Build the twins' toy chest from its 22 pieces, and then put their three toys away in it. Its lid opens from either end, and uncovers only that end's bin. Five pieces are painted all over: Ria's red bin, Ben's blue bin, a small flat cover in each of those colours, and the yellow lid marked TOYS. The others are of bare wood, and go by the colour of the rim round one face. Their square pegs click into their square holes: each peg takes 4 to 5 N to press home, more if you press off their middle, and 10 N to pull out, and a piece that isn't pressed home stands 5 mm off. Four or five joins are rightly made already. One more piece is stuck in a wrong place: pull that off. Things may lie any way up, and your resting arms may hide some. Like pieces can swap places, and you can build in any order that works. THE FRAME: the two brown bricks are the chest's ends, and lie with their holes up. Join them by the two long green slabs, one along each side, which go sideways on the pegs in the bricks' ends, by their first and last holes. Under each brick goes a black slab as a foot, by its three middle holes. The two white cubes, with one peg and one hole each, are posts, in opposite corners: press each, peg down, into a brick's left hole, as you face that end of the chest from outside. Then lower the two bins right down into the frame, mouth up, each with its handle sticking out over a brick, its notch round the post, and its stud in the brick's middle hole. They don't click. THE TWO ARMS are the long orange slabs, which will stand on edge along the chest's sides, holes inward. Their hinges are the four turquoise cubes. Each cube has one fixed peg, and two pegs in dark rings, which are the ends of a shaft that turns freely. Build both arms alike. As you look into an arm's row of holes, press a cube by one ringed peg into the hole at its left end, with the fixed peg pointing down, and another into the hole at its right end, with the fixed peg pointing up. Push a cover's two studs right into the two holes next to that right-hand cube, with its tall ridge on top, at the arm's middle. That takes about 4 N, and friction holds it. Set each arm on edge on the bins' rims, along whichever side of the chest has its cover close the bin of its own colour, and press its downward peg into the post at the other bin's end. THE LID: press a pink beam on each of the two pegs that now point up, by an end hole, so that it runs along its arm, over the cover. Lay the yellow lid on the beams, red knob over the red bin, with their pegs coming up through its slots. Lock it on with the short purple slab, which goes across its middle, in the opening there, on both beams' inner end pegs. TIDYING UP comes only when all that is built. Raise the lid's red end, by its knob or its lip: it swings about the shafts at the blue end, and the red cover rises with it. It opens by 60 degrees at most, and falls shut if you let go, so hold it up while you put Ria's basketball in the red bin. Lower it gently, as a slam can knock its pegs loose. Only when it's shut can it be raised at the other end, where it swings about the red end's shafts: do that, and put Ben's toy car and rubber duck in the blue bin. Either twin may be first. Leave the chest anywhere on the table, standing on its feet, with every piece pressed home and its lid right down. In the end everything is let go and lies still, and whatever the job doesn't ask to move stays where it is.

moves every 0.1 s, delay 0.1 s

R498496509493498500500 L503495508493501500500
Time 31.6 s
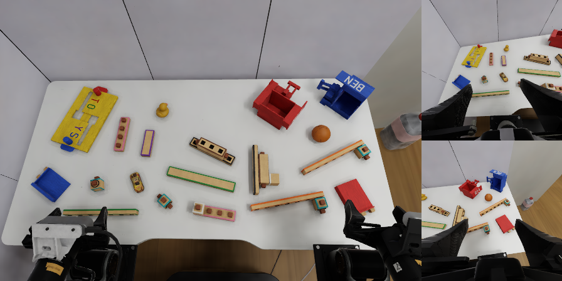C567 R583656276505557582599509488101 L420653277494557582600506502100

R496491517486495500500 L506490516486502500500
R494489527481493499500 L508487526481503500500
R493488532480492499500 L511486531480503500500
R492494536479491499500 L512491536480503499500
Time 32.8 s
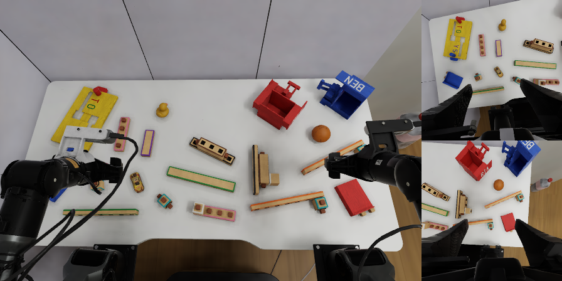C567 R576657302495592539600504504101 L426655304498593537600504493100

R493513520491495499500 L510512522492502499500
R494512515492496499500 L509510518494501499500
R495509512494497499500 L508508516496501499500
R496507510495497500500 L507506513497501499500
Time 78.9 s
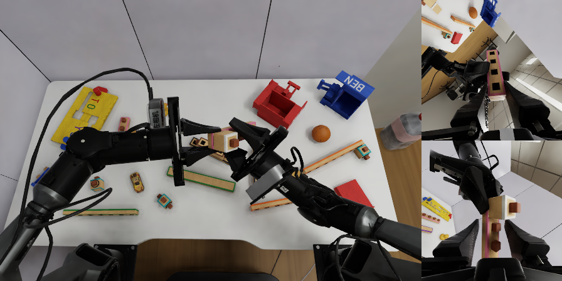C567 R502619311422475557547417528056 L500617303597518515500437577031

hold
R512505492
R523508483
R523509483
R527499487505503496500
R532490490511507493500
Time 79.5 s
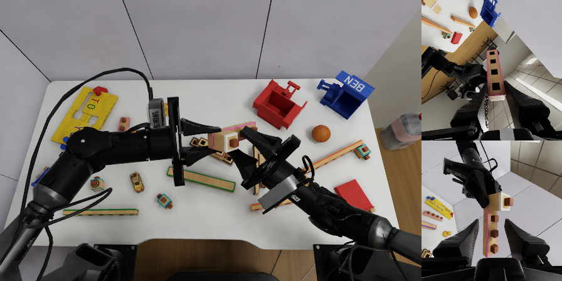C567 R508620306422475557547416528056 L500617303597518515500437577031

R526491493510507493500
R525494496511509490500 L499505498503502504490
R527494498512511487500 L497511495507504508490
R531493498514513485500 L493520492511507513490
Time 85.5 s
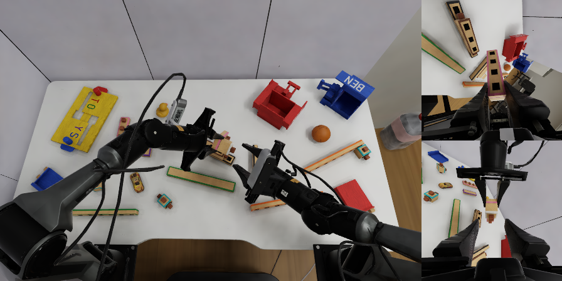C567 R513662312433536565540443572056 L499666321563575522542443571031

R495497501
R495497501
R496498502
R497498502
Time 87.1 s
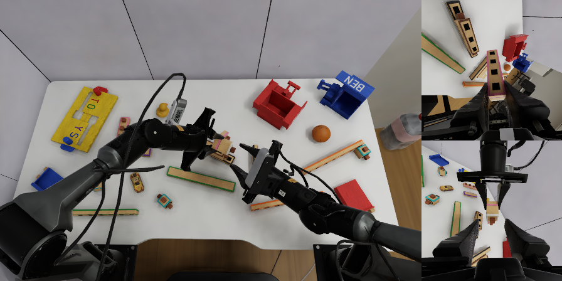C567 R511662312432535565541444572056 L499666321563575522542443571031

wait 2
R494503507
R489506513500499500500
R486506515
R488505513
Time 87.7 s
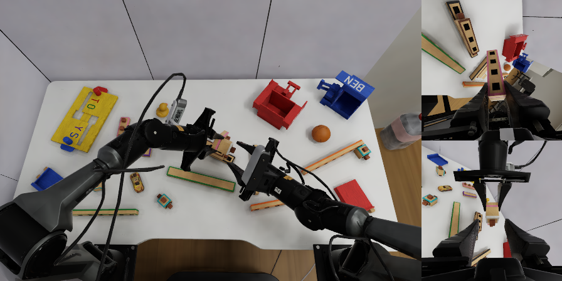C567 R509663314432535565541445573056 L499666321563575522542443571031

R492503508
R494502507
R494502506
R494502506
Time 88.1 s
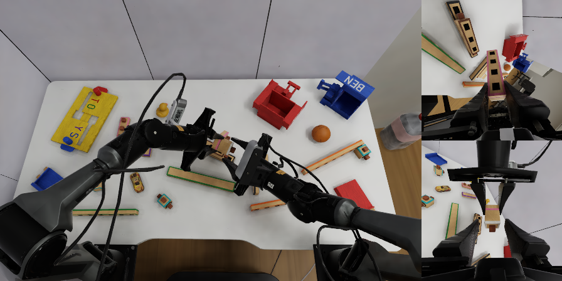C567 R506664317432535564540445573056 L499666321563575522542443571031

R494503506
R494503506501499501500
R494502506
R495501504
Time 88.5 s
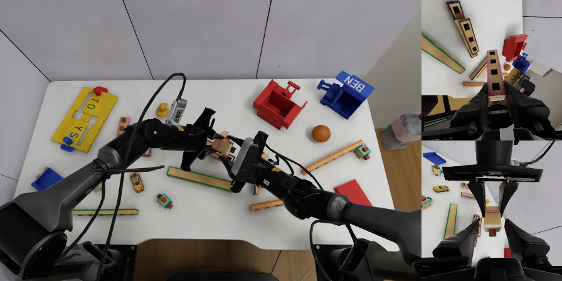C567 R504666319432535564541445573056 L499666321563575522542443571031

R497500502500499500460
R499500501500499500460
R500500501500499500460
R500501500500499499470
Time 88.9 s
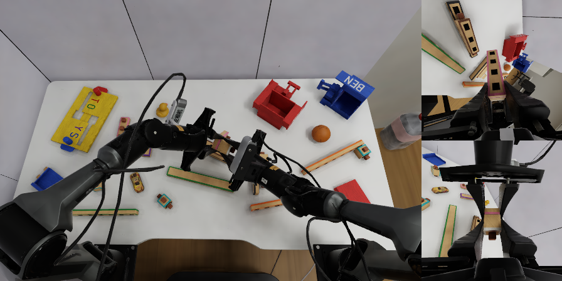C567 R503665320431534564541445573031 L499666321563575522542443571031

R500501500500500499471
R500501500500500499471
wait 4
R504507497498500498490 L494500507502498500490
R508513494496500497490 L489498515503496500490
R510518493494501495490 L486497521505494500490
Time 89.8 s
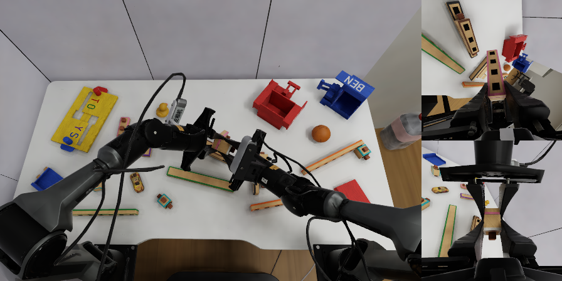C567 R503665320431534564540445573031 L498666321563574522542443571031

R512523492493501494490 L484496526507493501490
R514527491492501493490 L482496530508491501490
R516531491491501492490 L479495535509489500490
R516531490491501492490 L480494534509489500490
R517533490490501491490 L478494538510488500490
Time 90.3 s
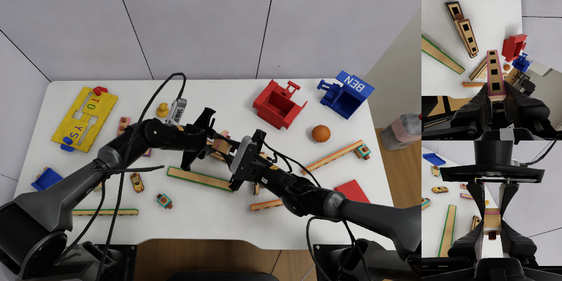C567 R503665320431534564540445573031 L499665322563574523542443570031

R518535489489501491490 L476493541510487500490
R517535489489501491490 L476493541510487501490
R518537488488501490490 L474493542511487501490
R519539487487501489490 L473492544512487502490
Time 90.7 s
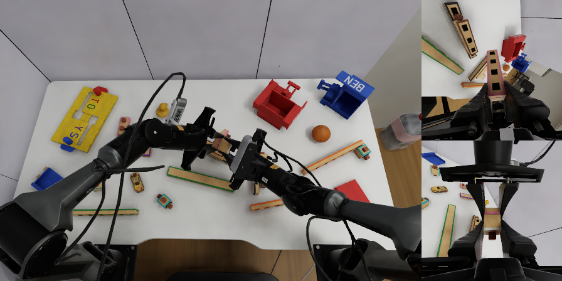C567 R504666321432534564540444573031 L498666323563574524542442570031

R517539486487501488490 L476491541512488502490
R509522491493501495490 L489493521506492500490
R505508496498503500490 L495498508502495498490
R503505497500501501490 L496499506500496497490
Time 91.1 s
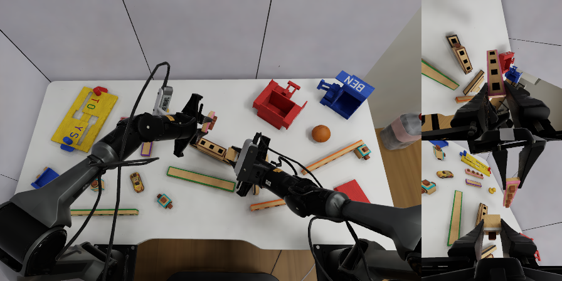C567 R509676318437548561537450578031 L491664334557572539535435568031

R502504498501500502490 L496500505500498497490
R502504498500498500490 L497502502499500499490
R502505496499496498490 L497503501499502501490
R502504496499498498490 L497504499499500502490
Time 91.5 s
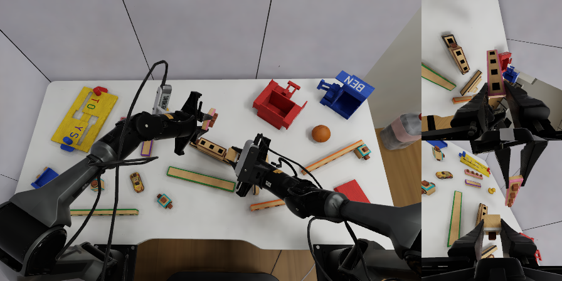C567 R509676318437547561537449578031 L491663335559570540533434567031

R502504495 L498503499
R502503496 L497503500
R502503497 L497502501
R502503496 L498502501
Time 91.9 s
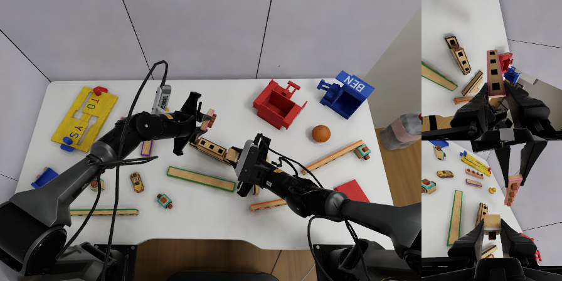C567 R509676318436548561537449578031 L491663335558571540534435567031

R502503496 L498501501
R502503496 L498501501
R502503496 L498501501
R502503496 L498501501
R502503496 L498502501
R501502497 L498501501
R500501498
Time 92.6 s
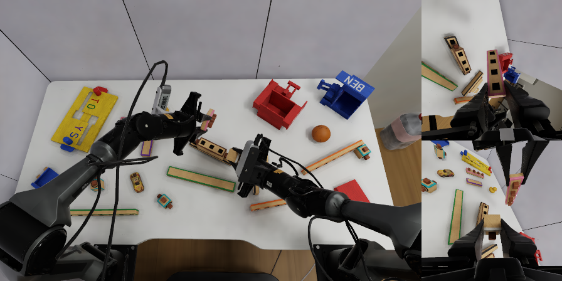C567 R509677318437549560536450579031 L491663335558571540534435567031

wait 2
R499493513501501501490 L489501508500496500490
R497487526502501502490 L480502515500493500490
R497487524502501502490 L482501513500493500490
R497485528504500501490 L478502515500492500490
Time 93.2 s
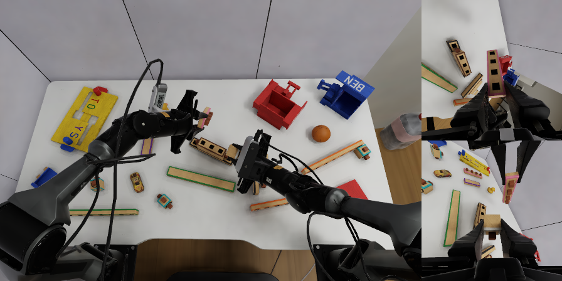C567 R509675321437547561537449578031 L487663337556571542532435569031

R498485532505499500490 L474502517500491500490
R498483538506499500490 L469502520500490500490
R499480540508498500490 L469501519500490500490
R500479541509498499490 L471501517500491500490
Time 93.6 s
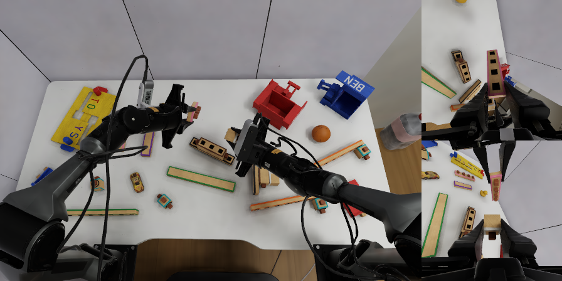C567 R508670332436543564537445575031 L479663343552572547525435572031

R501480540509497499490 L474501514500492500490
R502480540509497498490 L477501512500493500490
R504481541510496498490 L479501510500494500490
R504482540510496498490 L481501509500494500490
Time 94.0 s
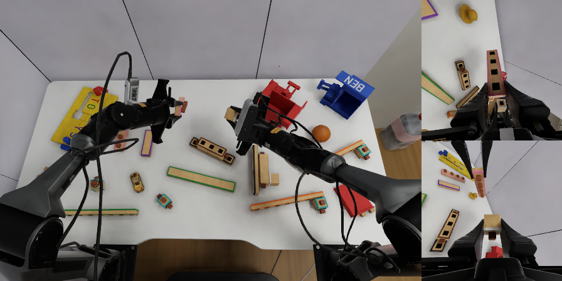C567 R508663345435537566534437570031 L470664347547572551519435574031

R504486541509494498490 L488501506500496500490
R502489543509492498490 L494501503
R501492535507492499490 L497501501
R497506530501492501490 L498501501
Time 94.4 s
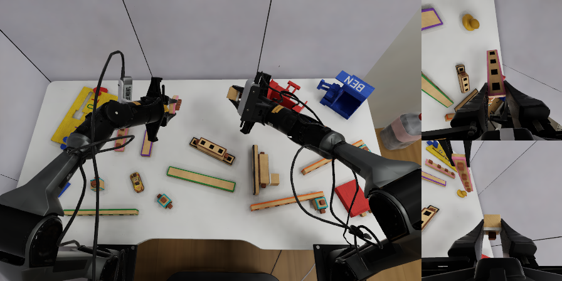C567 R510659359433534566528429565031 L467664348546572553516435574031

R494519528495492504490 L498501501
R493521524493492505490 L498501501
R491528516489494507490 L498501501
R489533510485496508490 L498501501
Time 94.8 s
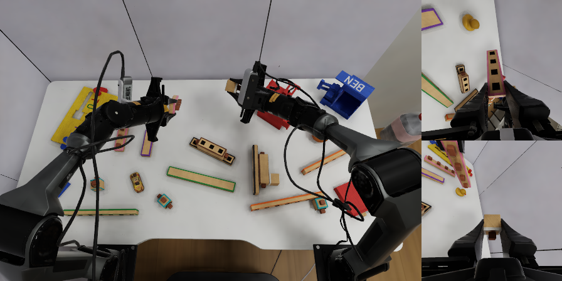C567 R508666368427535559525433570031 L467664349545572553516435574031

R491524506488498507490
R490526502486500508490
R489527501484501509490
R487531499481503510490
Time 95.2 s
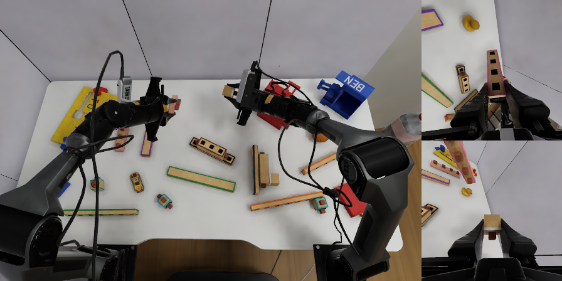C567 R506677369425539553528447580031 L467664349545572553516435574031

R485534496479504511490
R484534494480504510490
R485533494480506510490
R486531494480507510490
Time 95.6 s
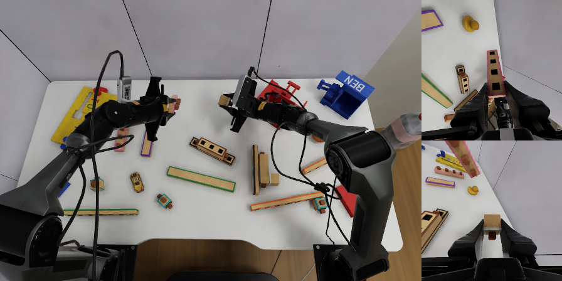C567 R502690367424545547536469588031 L466663349545572553516435574031

R488530494480508510490
R492520496486506507490
R493518497488505506490
R494517497490505505490
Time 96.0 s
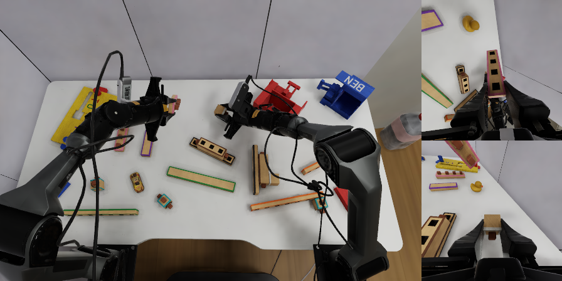C567 R499700363424548544545489589031 L466664349545572553516435574031

R495517497490505504490
R496512498493504503490
R498511500496503502490
R499511501497502501490
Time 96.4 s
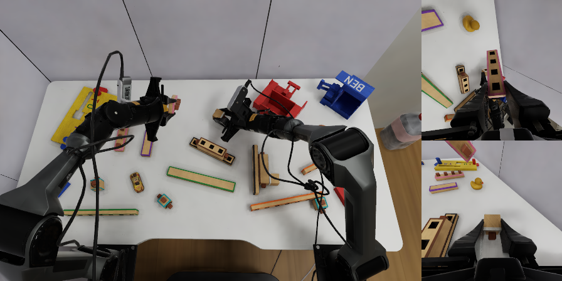C567 R498704362424550543549499587031 L466664349545572553516435574031

R499512501
R499511500
R498509501
R498508502
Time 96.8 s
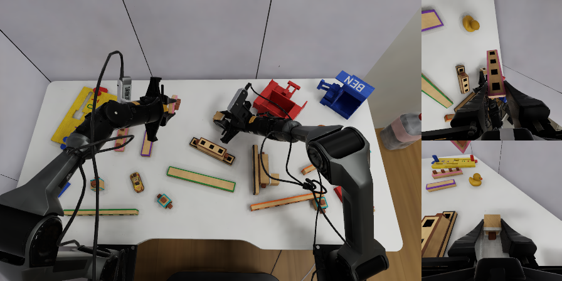C567 R498708361425551542550502586031 L466664349545572553516435574031

R498507501
R497503502
R497499502
R497497502
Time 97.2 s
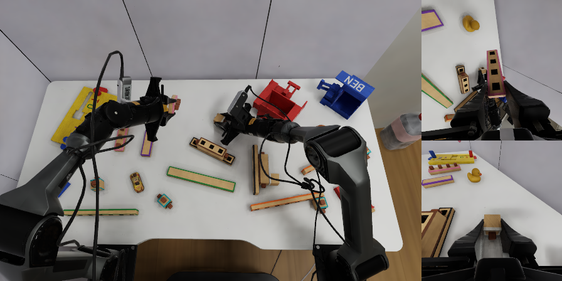C567 R499711361426552543551502586031 L466664349545572553516435574031

R496497502
R496497502
R496497502
R496497502
R497497502
R497497501
R498497500
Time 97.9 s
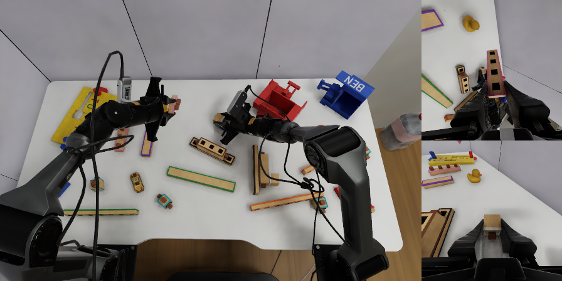C567 R498711362426551543550501586031 L466664349545572553516435574031

R499498500
hold
R499498500
hold
R499498500
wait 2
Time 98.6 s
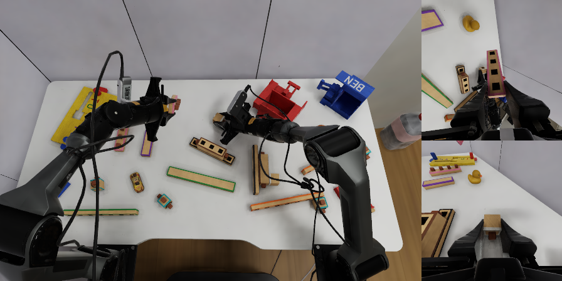C567 R498711362425551543550501587031 L466664349545572553516435574031

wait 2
R500502500499500500490
R500505500
R500506500498500499490
R501508500
R501507500
R501506499
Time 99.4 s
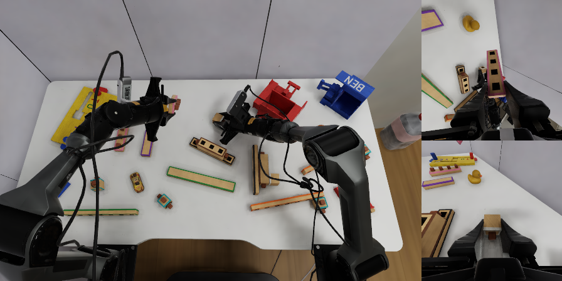C567 R497711362425551542550502587031 L466664349545572553516435574031

R501504499
R501504499
R501504500
R501503500
R501503500
R501504499
R502504499
R502504499
R502504499
R501504499
R502504499
R501503499
R501503499
R502503499
R502503499
R501503499
R501503499
R501503499
R502503500
R502503499
R501503500
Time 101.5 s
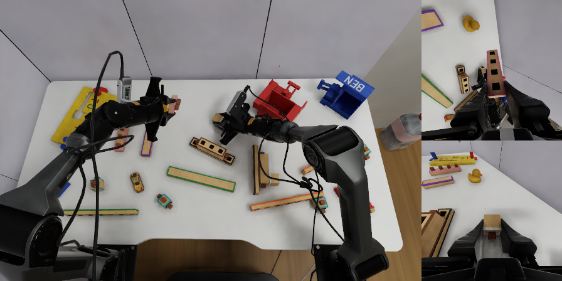C567 R497712362425551542550502587031 L466664349545572553516435574031

R502503500
R502503500
R501503500499501498525
R501502500499501498525
R502503500500500498521
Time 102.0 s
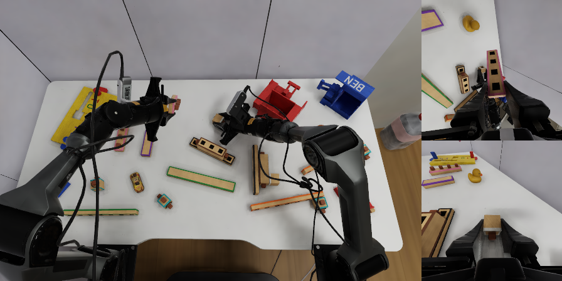C567 R497712362425551542550502587043 L466664349545572553516435574031

R502502500
R502502501
R502502500
R502502500
R508489496
R513476492
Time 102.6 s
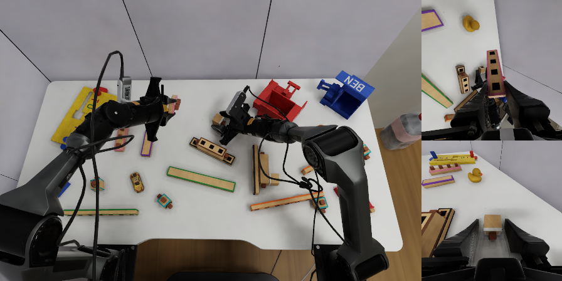C567 R497712361425551542550502587055 L466664349545572553516435574031

R512467485501500499500
R509464481503499498500
R507467480504499498500
R504469476505497497500
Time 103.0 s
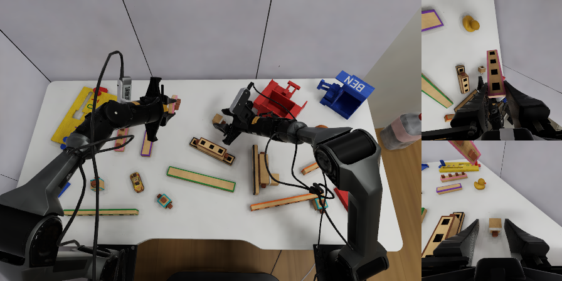C567 R499701357424550542548500587055 L466664349545572553516435574031

R501470472506496497500
R500472471506496497500
R500474469507496497500 L507501491498502498490
R502474468507497497500 L514502482496505496490
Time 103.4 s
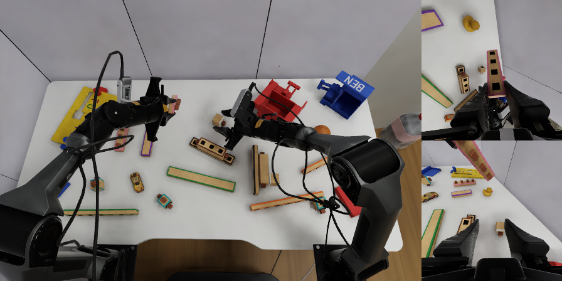C567 R499689349422547541544494590055 L466664349545572553516435574031

R503475470507498497500 L519502477495506495490
R504476469507498497500 L524499469494508493490
R505477467507497497500 L529496462493510492490
R506479466507497498500 L531495459492511492490
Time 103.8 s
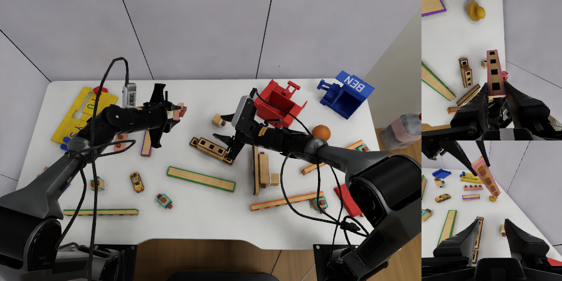C567 R499680339421545542539485591055 L471666343551572547515438577031

R507481465507497498500 L531494457492511491490
R508483464507497498500 L530494456492511491490
R509484464507497498500 L528494456492511491490
R510485463508497498500 L528492456492511490490
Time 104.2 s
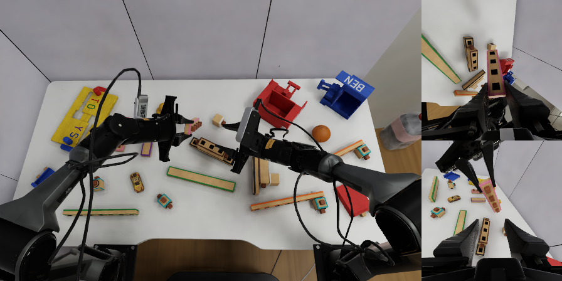C567 R500672328419541541535477591055 L480665331562570536518443580031

R512487462508497498500 L527490455492512490490
R513489462507497498500 L526489454492512490490
R514492462507497498500 L525488453492512490490
R515494464507498497500 L522488454492512490490
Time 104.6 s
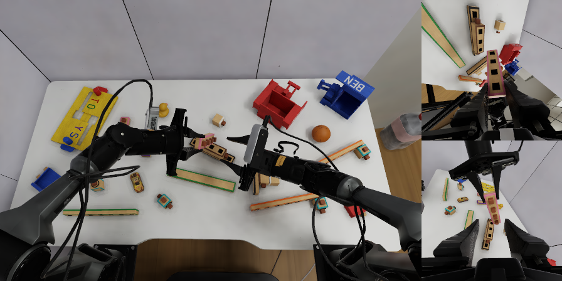C567 R504666315417537541530468590055 L488663319571566524520448583031

R514497468506498497500 L519488458493511490490
R512499475505499498500 L516489465494509492490
R511502480504499498500 L513489470496508493490
R511503483503499498500 L511490474496507494490
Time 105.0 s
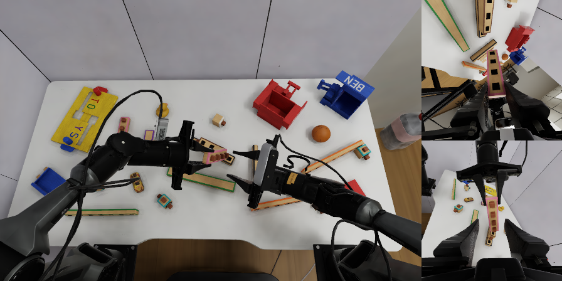C567 R507663305415534541527461588055 L494661308579560513523452584031

R510503485 L509491476497506494490
R508504487502500498500 L508491479497506495490
R507505489 L507492481497505496490
R507505491501500498500 L507492482498505496490
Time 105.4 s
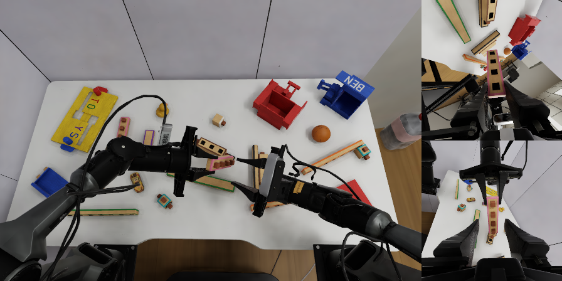C567 R509662301415533541525458587055 L496660304582557509524453585031

R507505492 L506492482498505496490
R507505491501500498500 L506492482498505496490
R506505492 L506492484498505496490
R505506495 L505494486498504497490
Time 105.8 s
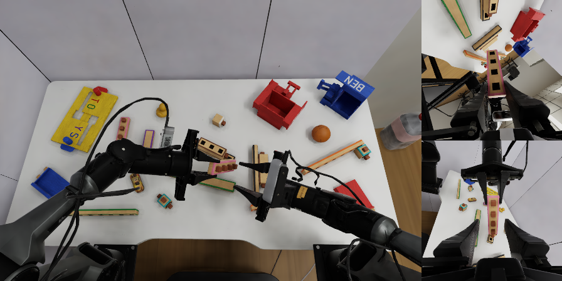C567 R511661298414532540524456586055 L497659301583555507524453585031

R504506498 L504494489499504498490
R504506499 L503495490499503498490
R504505499 L502495491499503498490
R504506499 L502495491499503498490
